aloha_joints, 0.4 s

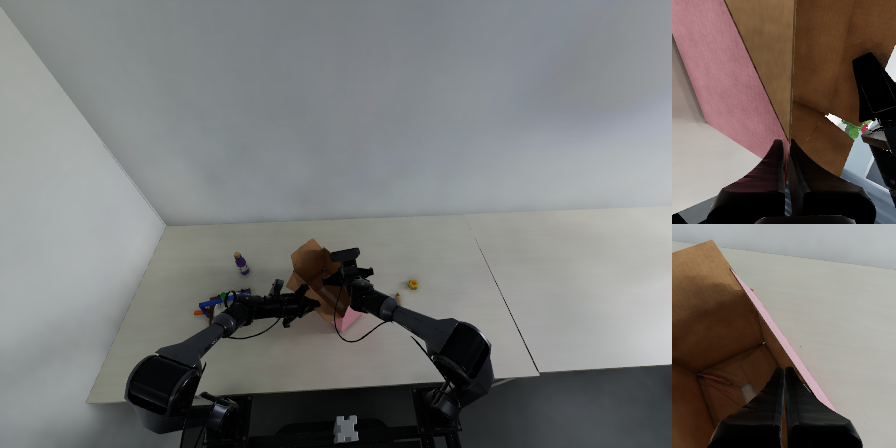R joints 48 98 -64 -55 29 76, 382 -45 188, 72 15 -67, 20 -98 -1, 0. L joints -21 86 -38 -86 41 16, 268 51 172, 27 -80 -54, 38 -42 82, 3. Camera -76 10 987, 64 -4 -77, -4 -100 2
[-0.358, 1.496, -0.669, -1.505, 0.715, 0.281, 0.03, 0.840, 1.708, -1.116, -0.967, 0.509, 1.329, 0.00]

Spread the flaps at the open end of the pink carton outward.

[-0.356, 1.504, -0.663, -1.488, 0.710, 0.269, 0.00, 0.765, 1.696, -1.133, -0.900, 0.467, 1.203, 0.00]
